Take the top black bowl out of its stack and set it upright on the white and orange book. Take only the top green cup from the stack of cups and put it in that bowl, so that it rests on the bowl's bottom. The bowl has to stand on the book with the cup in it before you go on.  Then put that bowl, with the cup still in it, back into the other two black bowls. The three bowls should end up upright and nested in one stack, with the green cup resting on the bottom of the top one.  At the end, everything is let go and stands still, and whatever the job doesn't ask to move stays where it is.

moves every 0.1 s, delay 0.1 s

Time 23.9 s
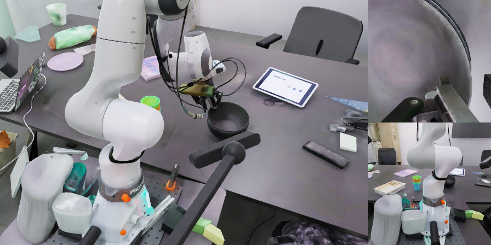C537 R532701536522598504412518544034e481556460

R500500499500501500468
R500500499500501500477
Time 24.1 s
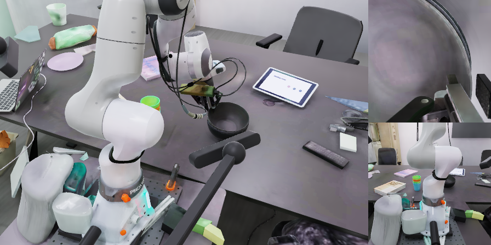C537 R532701536522598504412518544018e481556460

R500500499500500500487
R500500499499500500495
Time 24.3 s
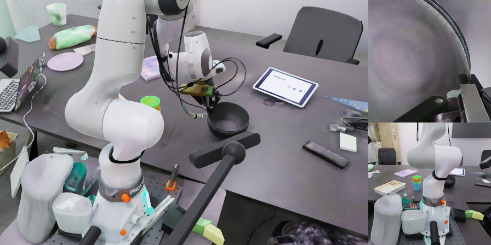C537 R532701536522597504412518544005e481556460

R500493499499500501495
R500487499
R500470499
R500453499
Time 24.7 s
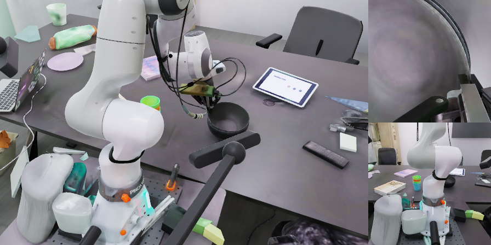C537 R532700536522597504412518544004e481556459

R492435499
R483424499
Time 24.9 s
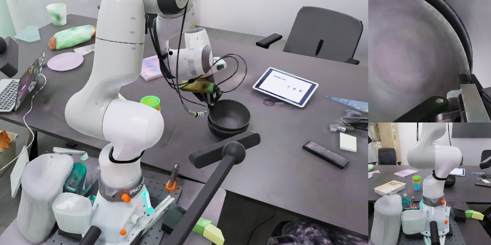C537 R533696537523597504413519545004e480555457

R463429501
R447439503497498502496
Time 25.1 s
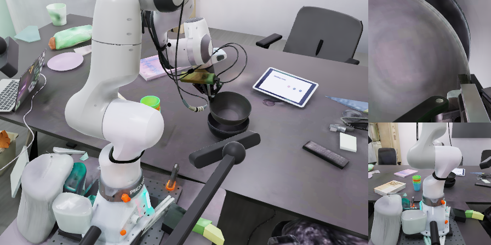C537 R532686538524597504413519545004e478551452

R429456506497498502496
R417470507496500502496
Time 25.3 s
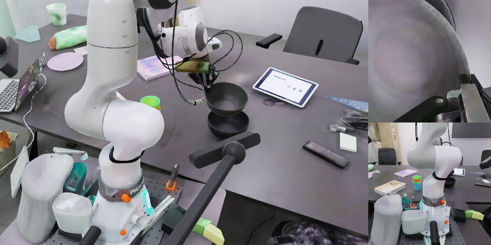C537 R526677540524597504412520544004e475548447

R413478508496501502496
R413481507495501501496
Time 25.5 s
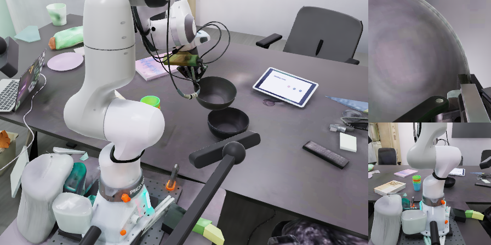C537 R514673543524597503412520543004e471547445

R417480508496501501496
R419477510496501500496
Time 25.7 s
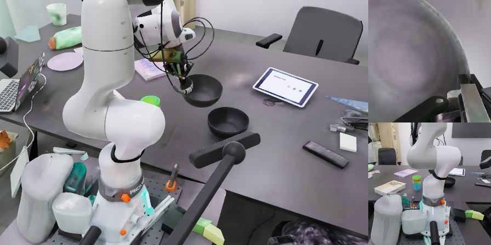C537 R500672545523597502412520543004e468546444

R421476512496501500496
R421476513495501500496
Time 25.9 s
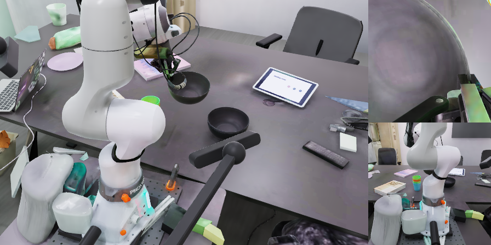C537 R488669548524597501412521543004e466546444

R421478513495501501496
R420481515495502501496
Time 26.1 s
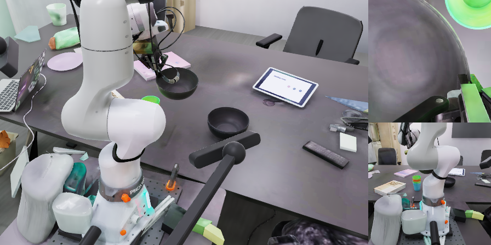C537 R476666550525597500412523542004e463546445

R419489516494502501496
R417495518494502502496
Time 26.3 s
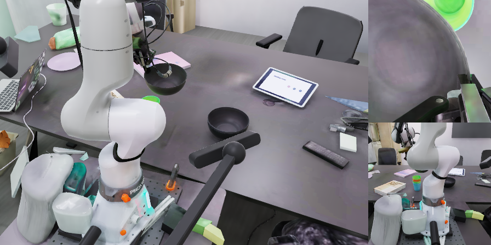C537 R465663552526597500412524542004e461546446

R416505519493502502496
R416511519493502502496
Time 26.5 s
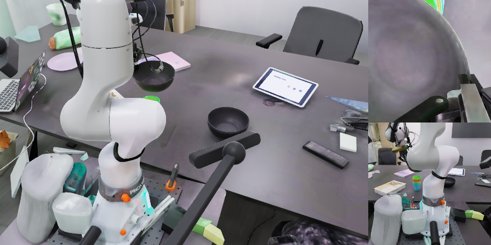C537 R452662555526596499413524542004e458548450

R418521519493502502496
R419527519493502501496
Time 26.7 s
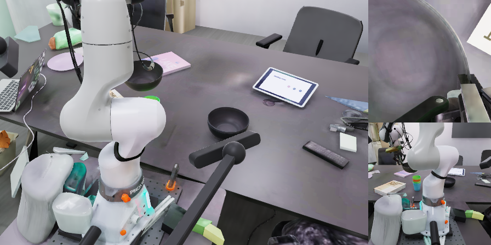C537 R440664558526596497413525542004e455551455

R423535519493501501496
R426541519493501500496
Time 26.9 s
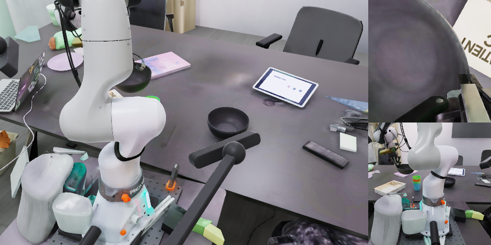C537 R428668560526597496413525542004e452555461

R430546518493501500496
R433550518493501499496
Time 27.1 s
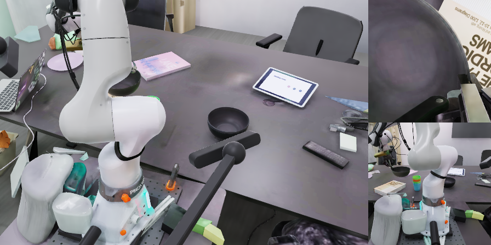C537 R417674563525597494413526542004e448561468

R440547517494501499496
R446543517494501499496
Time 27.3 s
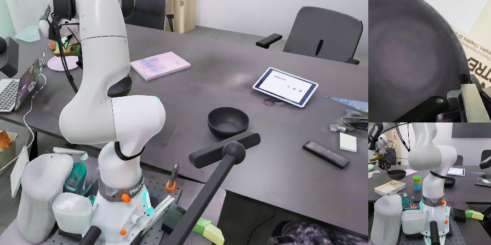C537 R408682565526596492413527541004e443568474

R459530513495501499496
R471519511496501499496
